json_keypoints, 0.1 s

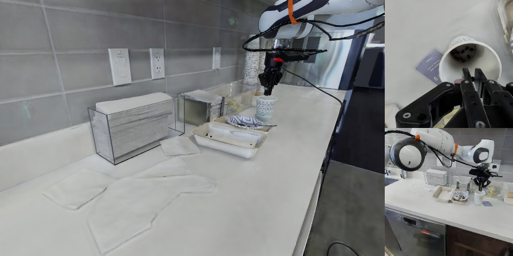R 707 -335 141, 6 -3 -100, 13 99 -2, 11. Camera 231 483 329, 72 -59 -38, -63 -78 1
{"arm": {"points": [699.9, -330.6, 260.4, 704.8, -350.1, 141.0, 708.9, -318.9, 140.3]}}

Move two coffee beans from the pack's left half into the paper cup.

{"arm": {"points": [699.4, -330.5, 254.7, 705.5, -344.2, 135.2, 708.1, -324.3, 134.8]}}
